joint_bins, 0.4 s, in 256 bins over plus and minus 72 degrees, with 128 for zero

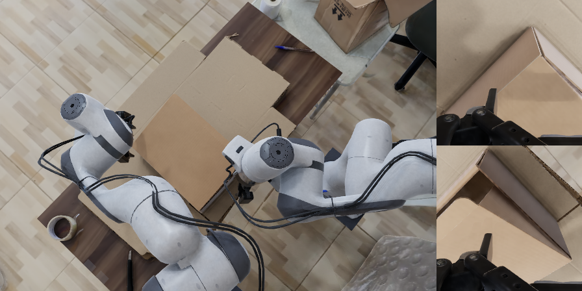R joints 28 -44 18 -159 16 128 -11, 250 -35 281, 14 14 -98, -69 72 0, 88. L joints -40 21 26 -100 -19 111 131, 581 86 228, -13 -12 -98, 65 -76 1, 88. Camera 180 131 1375, 16 -18 -97, -75 -66 0

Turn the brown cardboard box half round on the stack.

123 129 150 123 136 138 163 255 134 144 121 152 130 117 150 255
